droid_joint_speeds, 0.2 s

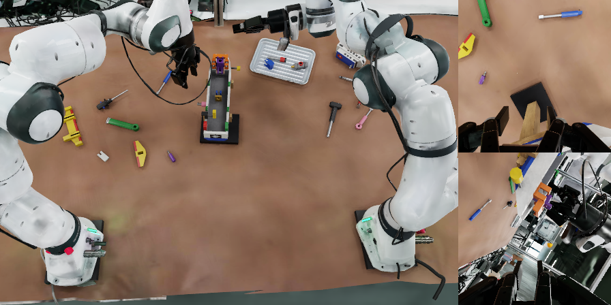R joints 30 40 -15 -86 101 100 115, 641 -47 306, -8 99 -13, -51 7 85, 26. L joints -34 17 -6 -103 -3 118 -97, 477 121 243, -7 -5 -100, 87 -50 -4, 59. Camera -271 20 1221, 43 -2 -90, -4 -100 0

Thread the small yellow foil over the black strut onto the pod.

[0.00, 0.00, 0.00, 0.00, 0.00, 0.00, 0.00, 0.70, 0.11, -0.20, -0.01, -0.45, -0.10, 0.18, 0.57, 0.32]
